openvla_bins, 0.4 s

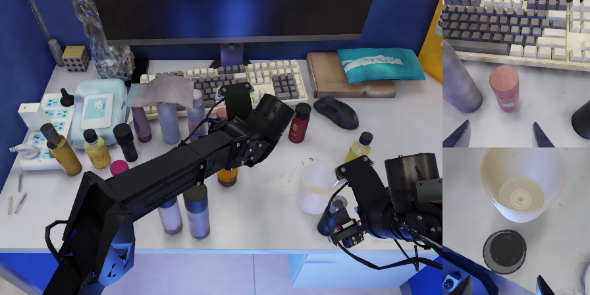R 231 125 655, -22 13 97, 90 -36 26, 49. L 22 -51 791, -20 -30 93, 97 -18 15, 48. Camera 710, -1 -60 -80

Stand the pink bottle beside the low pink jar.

128 128 128 128 128 128 144 125 123 143 128 126 125 141
